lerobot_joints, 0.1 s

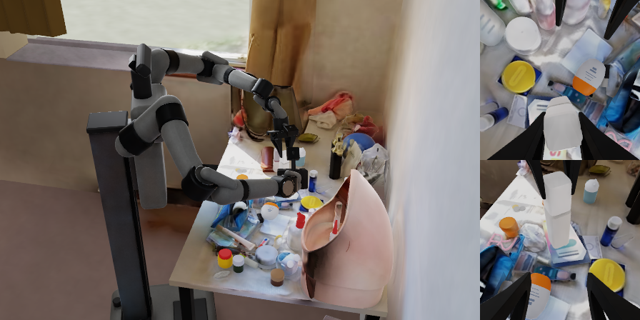R joints -41 59 -51 -98 41 -2 -54, 463 -89 209, 7 88 -48, 100 -9 -2, 49. L joints -57 38 -54 -108 26 54 -48, 468 13 233, 7 -46 -88, -98 -18 2, 28. Camera 97 -1530 1287, 11 82 -56, 99 -13 0
{"right_j1.pos": -40.8, "right_j2.pos": 58.7, "right_j3.pos": -51.3, "right_j4.pos": -98.0, "right_j5.pos": 40.5, "right_j6.pos": -2.0, "right_j7.pos": -53.9, "right_grip.pos": 55, "left_j1.pos": -57.2, "left_j2.pos": 38.3, "left_j3.pos": -54.2, "left_j4.pos": -107.6, "left_j5.pos": 25.8, "left_j6.pos": 53.8, "left_j7.pos": -47.9, "left_grip.pos": 32}

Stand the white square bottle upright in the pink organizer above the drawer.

{"right_j1.pos": -40.4, "right_j2.pos": 57.4, "right_j3.pos": -51.0, "right_j4.pos": -96.9, "right_j5.pos": 39.8, "right_j6.pos": -2.8, "right_j7.pos": -55.4, "right_grip.pos": 56, "left_j1.pos": -57.8, "left_j2.pos": 37.3, "left_j3.pos": -54.5, "left_j4.pos": -107.5, "left_j5.pos": 23.7, "left_j6.pos": 52.5, "left_j7.pos": -49.6, "left_grip.pos": 20}
